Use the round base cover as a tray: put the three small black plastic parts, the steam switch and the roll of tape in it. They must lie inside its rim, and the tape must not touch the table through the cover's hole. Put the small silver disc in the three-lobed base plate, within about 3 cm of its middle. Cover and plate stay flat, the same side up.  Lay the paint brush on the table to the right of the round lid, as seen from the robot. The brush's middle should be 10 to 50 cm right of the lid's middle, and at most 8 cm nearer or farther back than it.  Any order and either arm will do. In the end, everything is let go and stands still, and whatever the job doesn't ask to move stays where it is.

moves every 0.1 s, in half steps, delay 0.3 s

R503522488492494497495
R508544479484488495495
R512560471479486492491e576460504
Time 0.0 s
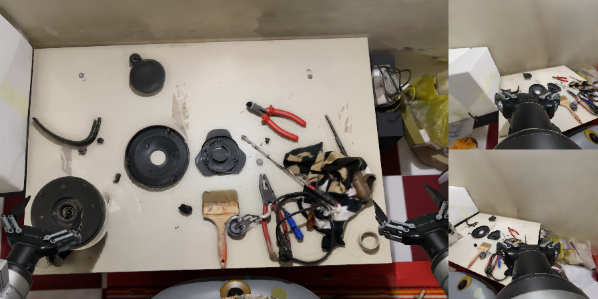C574 R583766304475558578595499531104e583727158 L421764300519556580597501476104e438732155

R513564467479486490493e582454507
R511568463477484490490
R511568465477484490493
R511566467479484490490
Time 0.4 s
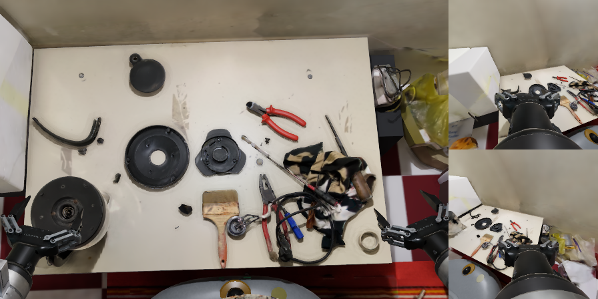C574 R585776299472568568592499540095e592723159 L421764300519556580597501476104e438732155

R511566465479484490493
R513566465477484488490e570462530
R511566465479484486494e571460536
R509566465479484486491
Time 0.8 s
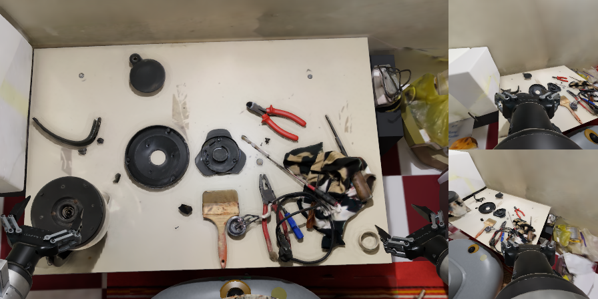C574 R587788293470579553587499550084e605717163 L421764300519556580597501476104e438732155

R511568463479486488493
R510566473483486489491
R506568476485488489494
R503542488491494493500e531490535
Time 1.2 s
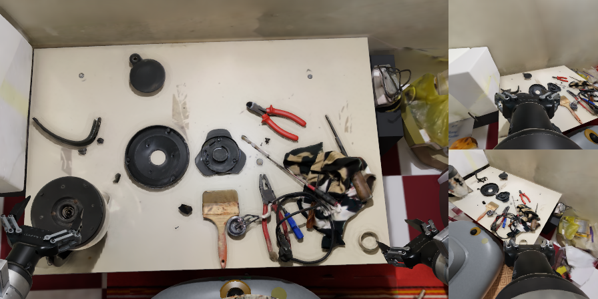C574 R589801286473588538580499559074e617711170 L421764300519556580597501476104e438732155

R498536494494496496500e527494532
R498542496494494496500
R497546494492494495500
R502526500
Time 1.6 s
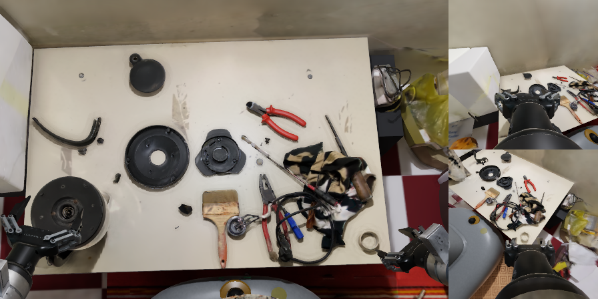C574 R590811284476592531577499564068e623711177 L421764300519556580597501476104e438732155

R498520502
R498522502
R498522502e512498519
R498518502e514494519
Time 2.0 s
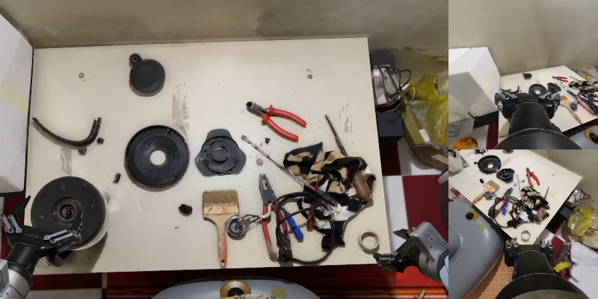C574 R589817283477594527575500566068e626712182 L421764300519556580597501476104e438732155

R500514502
R498514502
R498512502
R498512502498498498500
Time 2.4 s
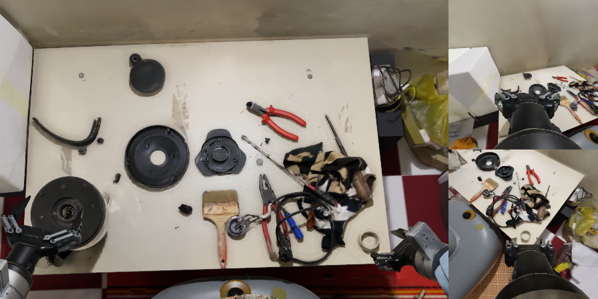C574 R588821284477594527575500566068e627712184 L421764300519556580597501476104e438732155

R500510502e512494519
R502506502e513490513
hold
hold
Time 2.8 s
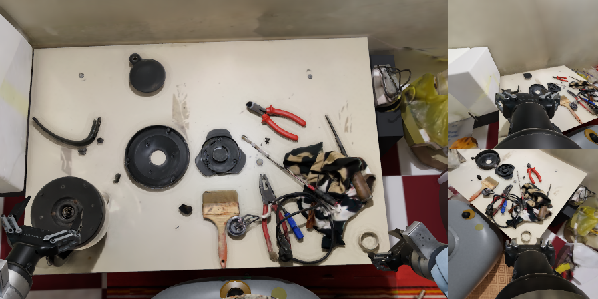C574 R588823284478594526575499566068e628713185 L421764300519556580597501476104e438732155

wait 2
R493522507
R489546515
R489548515
R491540511
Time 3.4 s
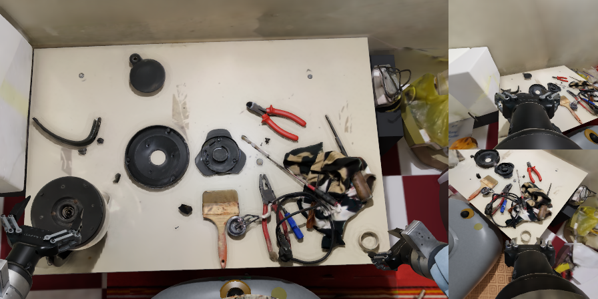C574 R588824285478594526575499567068e628714188 L421764300519556580597501476104e438732155

R495526510e503510518
R496518506e507502517
R500508502500500500460
R498504500500500502460
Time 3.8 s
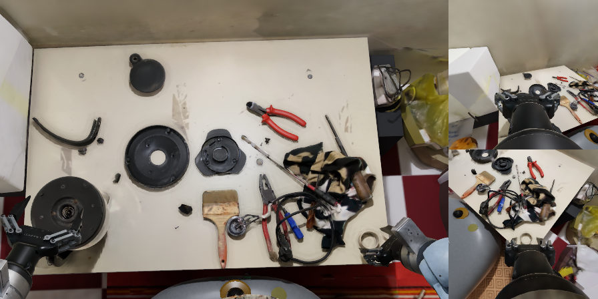C574 R585832287477594526575500566068e628718191 L421764300519556580597501476104e438732155

R500500500500500500470
R502500500500500500487
R502500500500500500487
R500500500500500500487
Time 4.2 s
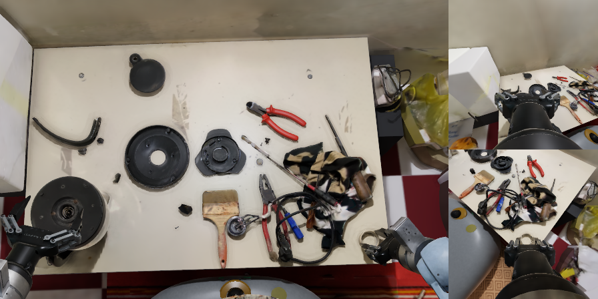C574 R585833287477594526575500566043e629718192 L421764300519556580597501476104e438732155

R500470500
R500440500
R498416504
R496412502
R496444502e520458502
R496480502e515476509
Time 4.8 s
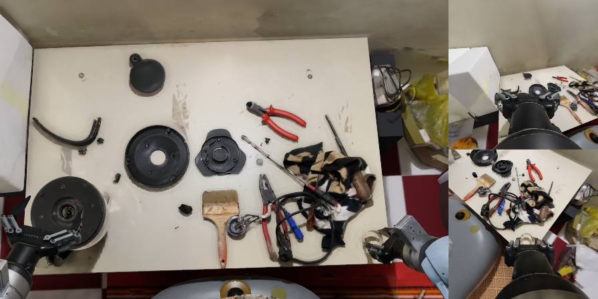C574 R586824287478594526575500566043e630714192 L421764300519556580597501476104e438732155

R500500498
hold
hold
hold
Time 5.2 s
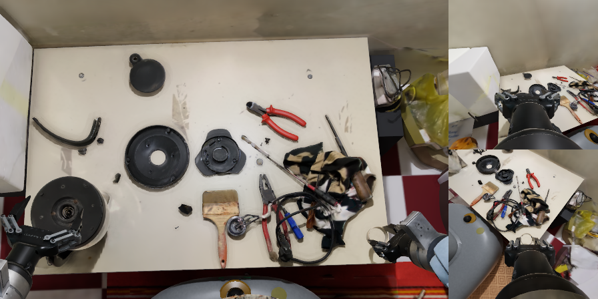C574 R586817287477594526575500566043e634708193 L421764300519556580597501476104e438732155

R477496510500496500490
R456492521500492500490
R439486529500488500490e550458606
R437488529500488500490e543458618
R435488529502486498490
R435490529502486500490
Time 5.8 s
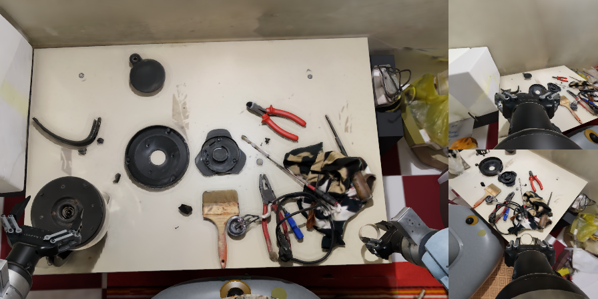C574 R578816291476594525573500569043e638705202 L421764300519556580597501476104e438732155

R433488531500486500490
R437488535500488498490e505484611
R437488537502486498490e497486612
R433488539502486498490
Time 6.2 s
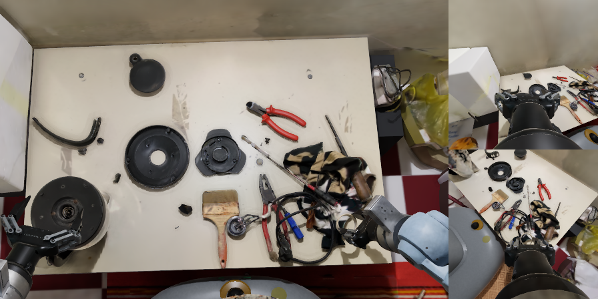C574 R565815295474594522566501575043e642700223 L421764300519556580597501476104e438732155

R430488540502486500490
R432490541502486500490
R437494539502488498490
R437496535502488498490
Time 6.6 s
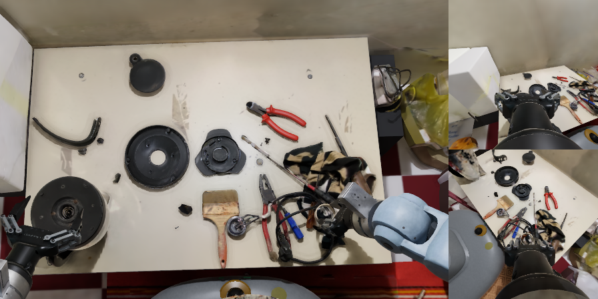C574 R552813301472594520560501580043e641699243 L421764300519556580597501476104e438732155

R437496535502486498490
R439498535502486500490
R439498535502488500490
R439500533500490500490e451492580
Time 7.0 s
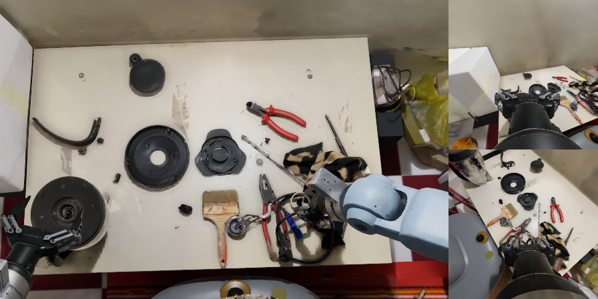C574 R539812307471594518553500585043e635698262 L421764300519556580597501476104e438732155

R437500533500488498490e447490580
R439500537502488498490
R437502535502488498490
R437502533502488500490
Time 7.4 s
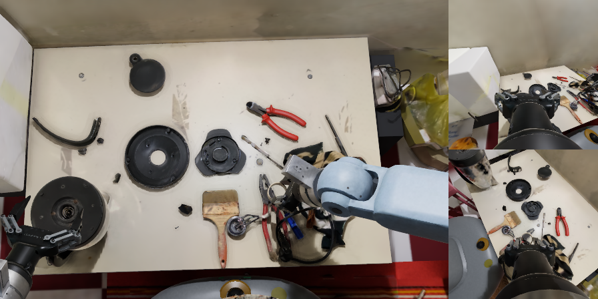C574 R526812313469594515546501589043e626699276 L421764300519556580597501476104e438732155

R437500535502488500490
R439502535500488500490e437484561
R437500535500488500490e431478563
R441500539502490498490
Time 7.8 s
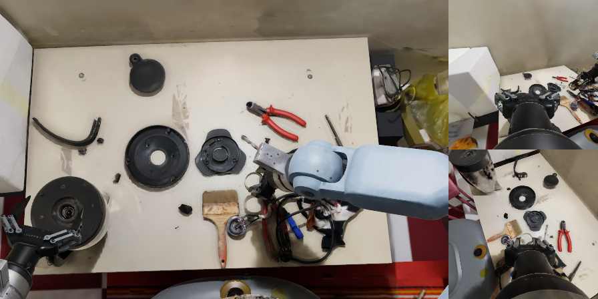C574 R514813319468594513538500592043e615698288 L421764300519556580597501476104e438732155

R439502535502490498490
R437502533502488498490e426482546
R435500537502488500490e422472546
R439500539502488500490
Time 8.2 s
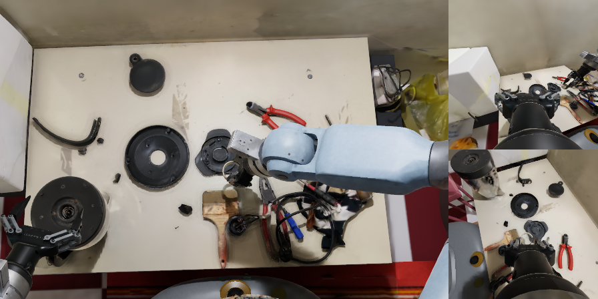C574 R501813324467594510531501595043e602696299 L421764300519556580597501476104e438732155

R441502537502490498490
R439500537502490498490
R437502537502488500490e415474529
R436502541502490500490e412472527
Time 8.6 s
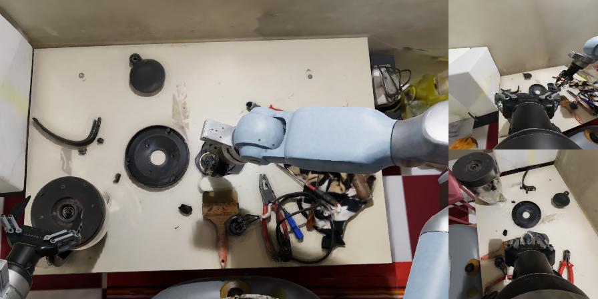C574 R488814330466594508523500597043e587693306 L421764300519556580597501476104e438732155

R447516540502490498490
R447528536502490498490
R472524522
R483528515
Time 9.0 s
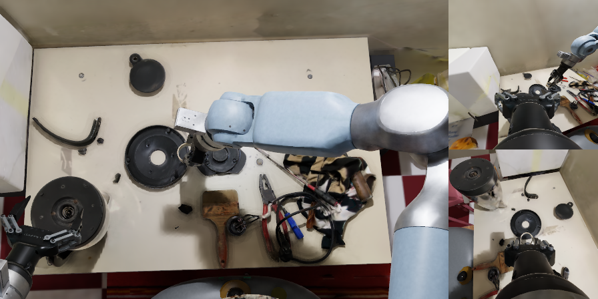C574 R474815336465594505515501599043e573691310 L421764300519556580597501476104e438732155

R489538511
R486542505500496500490
R492524503
R498520506
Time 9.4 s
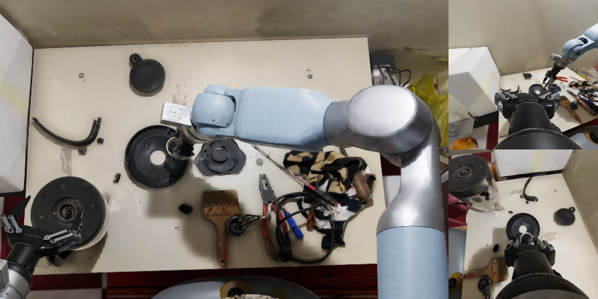C574 R470821340466594505513500599043e564695311 L421764300519556580597501476104e438732155

R498520502
R498522498
R498518500
R496514502
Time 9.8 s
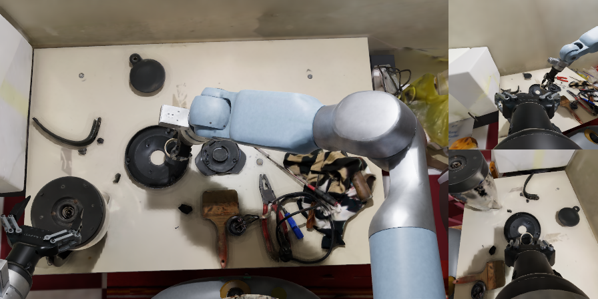C574 R469826340466594504511500599043e561698310 L421764300519556580597501476104e438732155

R496512500
R498512500
R498512498
R498510498
